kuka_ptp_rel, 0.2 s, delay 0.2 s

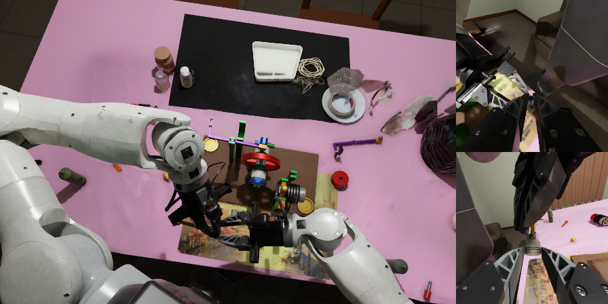R joints -28 -38 -5 -107 57 -1 55, 196 42 169, -50 83 -26, 86 44 -25, 28. L joints -18 -24 27 -131 -49 24 -60, 185 60 219, -39 -51 -77, -89 44 15, 8. Camera 152 -5 960, 28 17 -95, 53 -85 0

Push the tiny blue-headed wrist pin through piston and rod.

R: GRIP(0.0)
L: PTP_REL {A1 0.12, A2 0.23, A3 0.15, A4 -0.03, A5 0.26, A6 -0.24, A7 0.01}
L: GRIP(0.0)
